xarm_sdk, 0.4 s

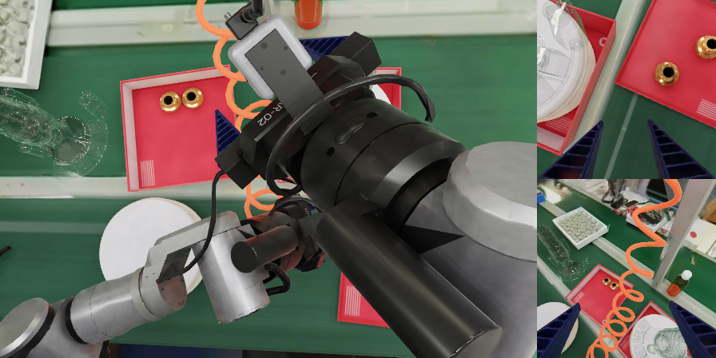R 454 60 444, 60 56 -57, 69 -73 0, 103. L 317 -12 99, 20 -47 -86, -93 -36 -2, 54. Camera 306 7 852, 12 10 -99, 2 -99 -10
right.set_servo_cartesian([454.2, 60.4, 444.3, 179.5, -55.1, 43.6])
right.set_gripper_position(850)
left.set_servo_cartesian([317.0, -12.0, 99.4, -178.6, -30.7, -69.4])
left.set_gripper_position(440)

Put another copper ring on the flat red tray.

right.set_servo_cartesian([454.1, 60.6, 444.2, 179.6, -55.1, 43.5])
left.set_servo_cartesian([379.1, 103.3, 107.4, -179.9, -40.1, -49.8])
left.set_gripper_position(443)
